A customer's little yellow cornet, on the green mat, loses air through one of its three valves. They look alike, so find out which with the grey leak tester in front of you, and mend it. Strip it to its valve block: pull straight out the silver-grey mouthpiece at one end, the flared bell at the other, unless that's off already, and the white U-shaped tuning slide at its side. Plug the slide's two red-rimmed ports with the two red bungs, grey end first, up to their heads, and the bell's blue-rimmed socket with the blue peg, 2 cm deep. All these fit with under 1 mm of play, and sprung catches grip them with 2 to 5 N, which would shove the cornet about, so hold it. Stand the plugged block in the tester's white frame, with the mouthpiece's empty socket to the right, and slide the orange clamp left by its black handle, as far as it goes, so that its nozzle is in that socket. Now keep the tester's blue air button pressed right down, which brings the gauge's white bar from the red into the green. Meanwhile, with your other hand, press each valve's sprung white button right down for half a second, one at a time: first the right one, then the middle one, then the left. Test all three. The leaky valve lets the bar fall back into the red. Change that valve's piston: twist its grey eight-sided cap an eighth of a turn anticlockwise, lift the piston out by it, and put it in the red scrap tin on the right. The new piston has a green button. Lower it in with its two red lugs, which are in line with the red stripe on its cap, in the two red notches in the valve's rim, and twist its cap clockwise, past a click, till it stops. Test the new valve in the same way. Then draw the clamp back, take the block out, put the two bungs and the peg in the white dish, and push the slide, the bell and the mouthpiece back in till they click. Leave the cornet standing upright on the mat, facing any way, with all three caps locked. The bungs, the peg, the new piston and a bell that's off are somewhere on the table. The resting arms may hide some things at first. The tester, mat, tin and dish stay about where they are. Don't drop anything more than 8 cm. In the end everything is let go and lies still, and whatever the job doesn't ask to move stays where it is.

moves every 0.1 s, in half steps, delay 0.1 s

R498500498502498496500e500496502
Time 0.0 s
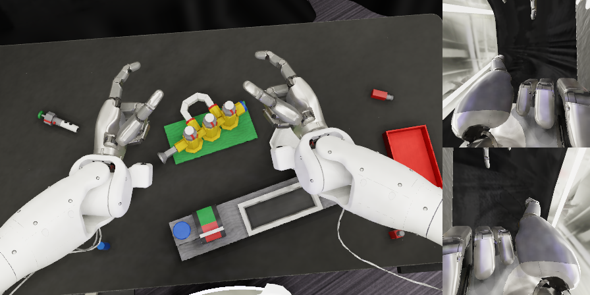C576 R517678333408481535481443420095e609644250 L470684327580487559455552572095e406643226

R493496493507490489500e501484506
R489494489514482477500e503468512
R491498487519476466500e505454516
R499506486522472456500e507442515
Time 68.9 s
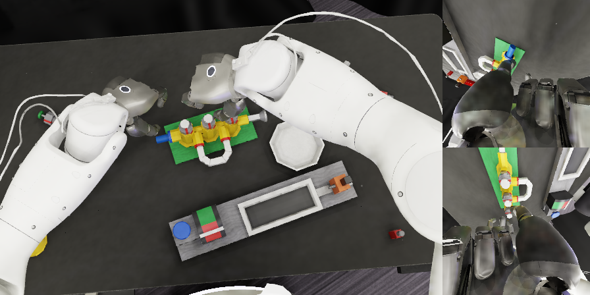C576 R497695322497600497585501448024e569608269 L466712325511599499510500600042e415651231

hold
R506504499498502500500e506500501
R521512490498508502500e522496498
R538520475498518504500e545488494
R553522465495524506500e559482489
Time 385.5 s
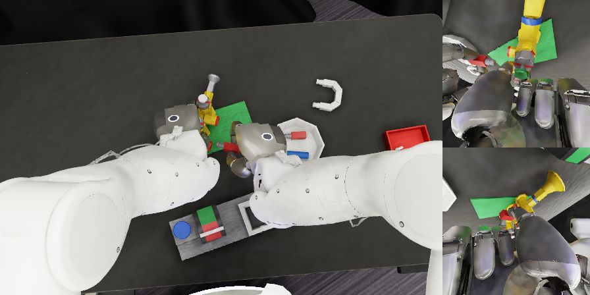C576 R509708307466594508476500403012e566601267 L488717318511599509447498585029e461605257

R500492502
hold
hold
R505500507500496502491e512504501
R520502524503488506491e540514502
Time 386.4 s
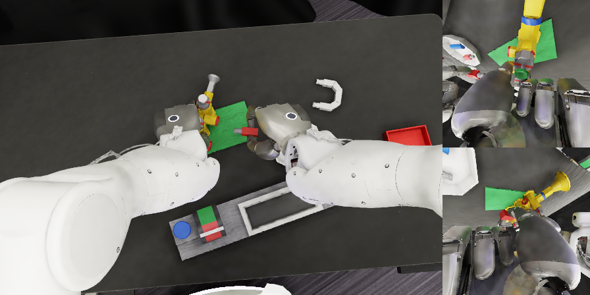C576 R525711317461592504496503400012e585605265 L488717318511599509447498585029e461605257

R631548495496478496491e593540470
R614546482495482493491e573532470
R572530484496490496491e542520480
R527510492e515506493
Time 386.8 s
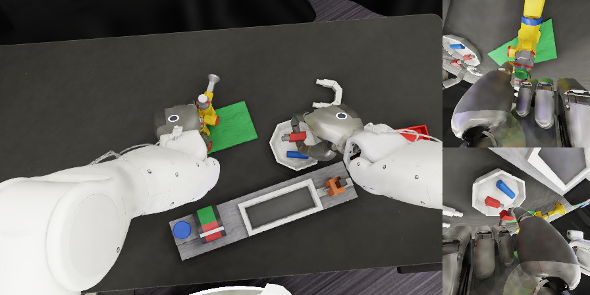C576 R546719315463593497509500400012e601612261 L488717318511599509447498585029e461605257

R504502498
hold
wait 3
R500512500e498512502
R500538500e491532507
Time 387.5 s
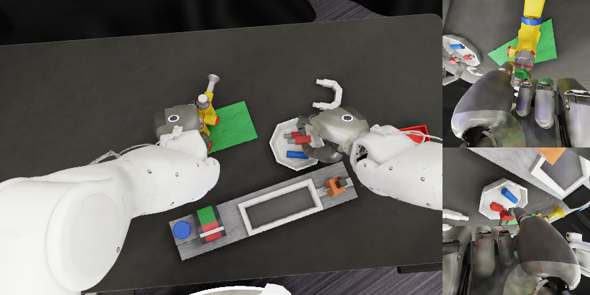C576 R548721314464593496509500400012e602614260 L488717318511599509447498585029e461605257

R500542500e489536507
R500520498e496518504
hold
hold
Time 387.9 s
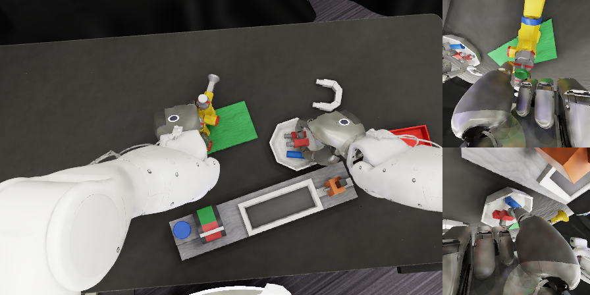C576 R549727314464593496509500400012e601618261 L488717318511599509447498585029e461605257

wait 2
R498500500500500500514
R498500500500500500512
R500500500500500500507
hold
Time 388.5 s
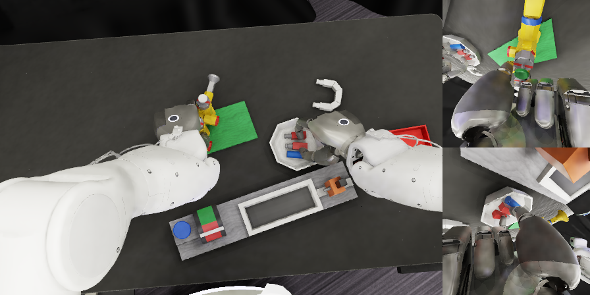C576 R548727314464593496509500400018e601617261 L488717318511599509447498585029e461605257

hold
hold
R500478500
R500456500
R502448502500500500540
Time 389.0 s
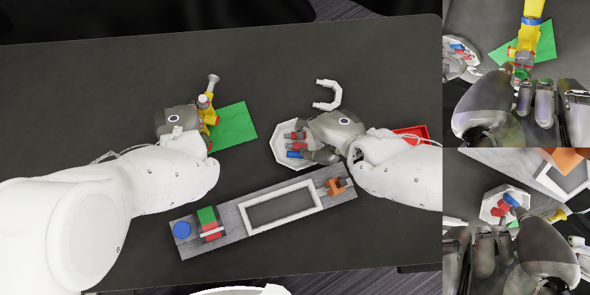C576 R548722314464593496509500400019e602615260 L488717318511599509447498585029e461605257

R502450500500500500540
R502472500500502500540
R502494502500502500526
R502502500500500500512
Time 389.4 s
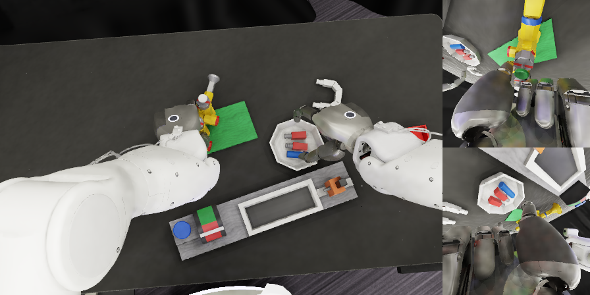C576 R548715314464593497509500400078e604609258 L488717318511599509447498585029e461605257

hold
hold
hold
R505502510500502500500e498504502
R521510536500508498500e493512505
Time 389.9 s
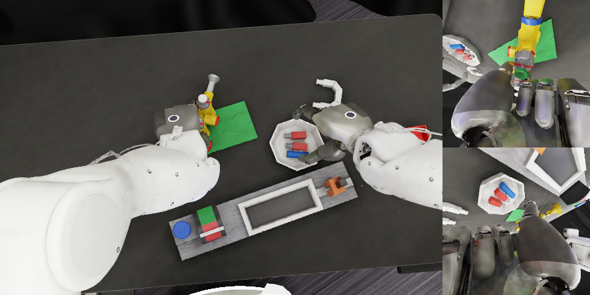C576 R549716315464593497508500400080e604611259 L488717318511599509447498585029e461605257

R541520562498514496500e489526509
R553522579498518496500e487536511
R557520587500520498500e483540513
R557516583500520500500e483542511
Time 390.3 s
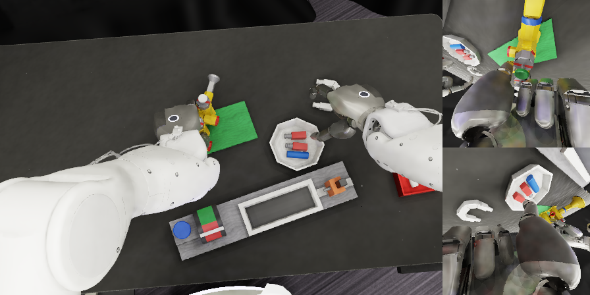C576 R560720333466594502494500400080e601617260 L488717318511599509447498585029e461605257

R550510571500518502500e485540509
R539506554500516502500e488532505
R523504530500510500500e494518503
R507502509e498506502
